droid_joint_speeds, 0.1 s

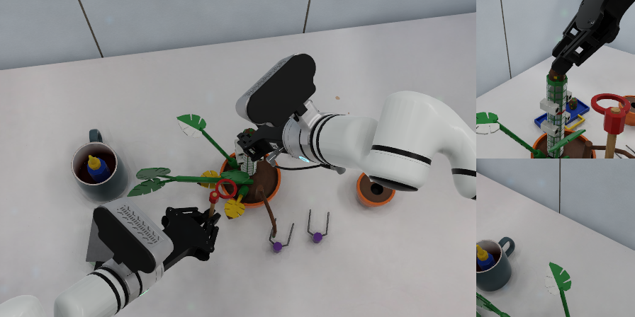R joints 59 82 -127 -97 58 64 32, 442 -37 229, 45 37 -81, 63 -78 0, 27. L joints -18 -82 144 115 -13 -26 -34, 340 35 165, 53 -63 -57, -76 -65 1, 5. Camera 102 23 1030, 35 -4 -94, -11 -99 0

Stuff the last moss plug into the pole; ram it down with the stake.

[0.04, -0.16, 0.07, 0.18, 0.32, 0.19, -0.03, 0.56, 0.00, 0.00, 0.00, 0.00, 0.00, 0.00, 0.00, 1.00]
